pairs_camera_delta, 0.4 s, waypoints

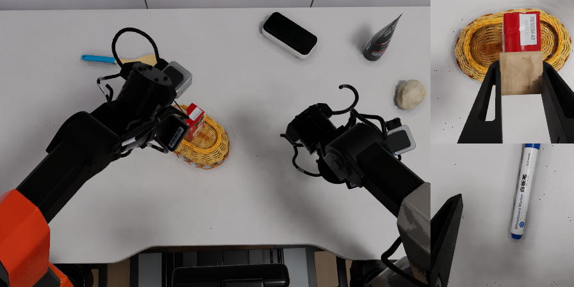R 274 17 822, 47 -8 88, 34 94 -10, 73. L -69 -51 769, 36 -19 91, 78 60 -18, 24. Camera 909, 0 -30 -96

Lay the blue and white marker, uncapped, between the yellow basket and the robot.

R: position x=+30 y=+9 z=+1 rotation rx=+2.5 ry=+4.8 rz=+8.3 grip=+1 | L: position x=+1 y=+1 z=+0 rotation rx=-0.1 ry=-0.1 rz=+0.0 grip=-24
